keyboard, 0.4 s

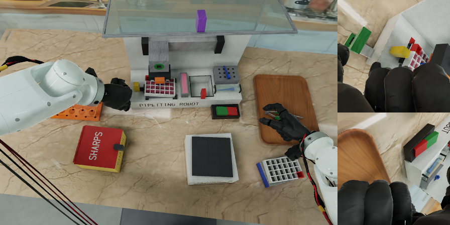R 330 703 285, -88 38 28, -44 -47 -77, 69, tips -53 -97 187, -34 -191 208, -24 -119 108, -11 -113 98, 0 -120 88. L -167 672 362, -28 76 58, 95 32 4, 38, tips -49 128 201, -38 170 196, -32 128 106, -16 126 95, -5 130 83. Camera 777, 1 91 41, 100 -1 0

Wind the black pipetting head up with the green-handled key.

R> x1 L> a3 f3 w3 j1 z2
